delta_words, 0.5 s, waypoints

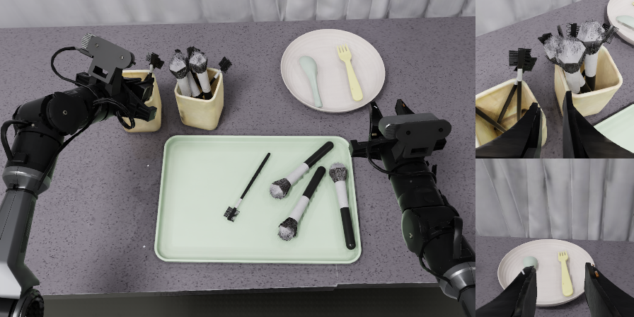R 235 663 444, -10 16 98, 99 2 10, 36. L -175 682 505, 38 61 69, 87 1 -50, 21. Camera 857, -1 88 47, 100 1 0

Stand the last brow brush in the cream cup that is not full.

R right 0 open 1 L right 126 down 67 near 101 tipnear 22 cw 1 tipleft 10 close 5
